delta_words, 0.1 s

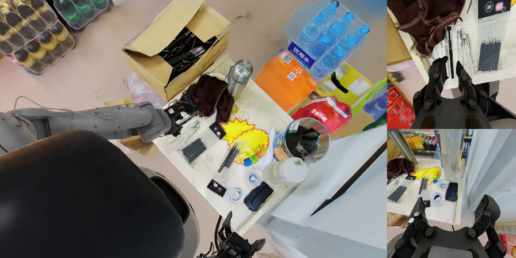R 164 951 -115, 60 26 76, 78 2 -62, 121. L -66 1039 223, 30 94 17, 50 0 -86, 17. Camera 1083, -1 98 19, 100 1 0

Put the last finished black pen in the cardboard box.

L down 5 away 1 close 1
